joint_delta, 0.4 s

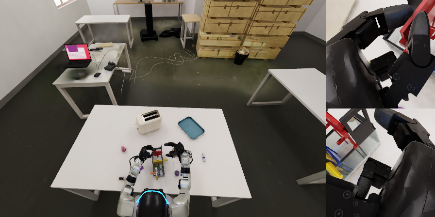R joints -33 -18 -4 18 9 54 36, 370 -57 144, -12 99 4, 93 12 -35, 88, tips -2 31 132, -4 134 128, -40 44 61. L joints -17 14 -13 -12 -7 45 2, 353 27 122, 14 -96 -26, -99 -14 -1, 4, tips 0 -82 127, 0 -89 129, -41 -42 56. Camera -64 -54 1088, 67 3 -74, 4 -100 0

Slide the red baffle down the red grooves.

R500500500500500500500506t500500500i500499500 L522495489555509419499496i500500500
